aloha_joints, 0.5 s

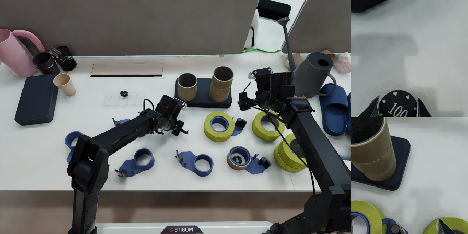R joints 2 93 82 -33 -7 -7, 465 -268 200, 69 15 -71, 20 -98 -1, 78. L joints -33 121 91 -29 -1 1, 441 22 39, 41 -27 -87, -54 -84 0, 37. Camera -8 -1 849, 51 2 -86, 0 -100 -2
[-0.578, 2.116, 1.591, -0.499, -0.019, 0.017, 0.42, 0.040, 1.622, 1.427, -0.568, -0.118, -0.117, 0.89]

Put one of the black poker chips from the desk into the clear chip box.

[-0.360, 2.037, 1.708, -0.660, -0.060, -0.068, 0.27, -0.374, 1.302, 1.130, -0.708, -0.420, -0.467, 0.73]
